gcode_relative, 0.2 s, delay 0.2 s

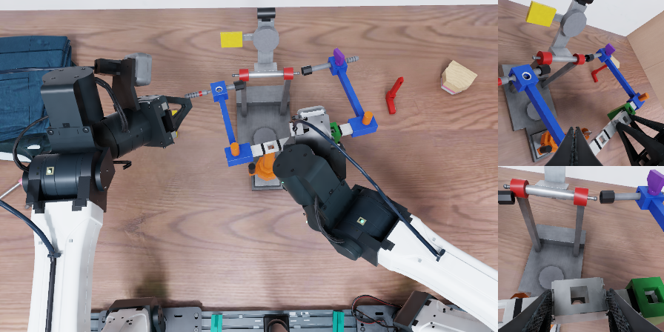R 307 -40 230, 85 6 -53, 14 -99 10, 35. L 329 152 312, 60 -65 -46, -30 -72 62, 0. Camera 22 55 891, 33 0 -94, -1 -100 0

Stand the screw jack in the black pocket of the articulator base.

T1 G91 G1 X-1.1 Y5.4 Z0.0 A0.0 B0.0 C0.0 S0.0
